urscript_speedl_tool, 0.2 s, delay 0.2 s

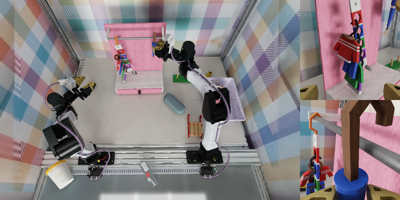R 24 587 664, -89 -9 45, 46 -14 88, 23. L -338 676 502, 63 -9 77, 77 -1 -64, 57. Camera 954, 0 87 50, 100 1 0

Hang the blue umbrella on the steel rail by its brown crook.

speedl(in_tool([-0.004, 0.000, 0.000, 0.00, 0.00, 0.00]), a=5) # right
rq_move(255) # right
speedl(in_tool([0.000, 0.000, 0.000, 0.00, 0.00, 0.00]), a=5) # left
rq_move(99) # left
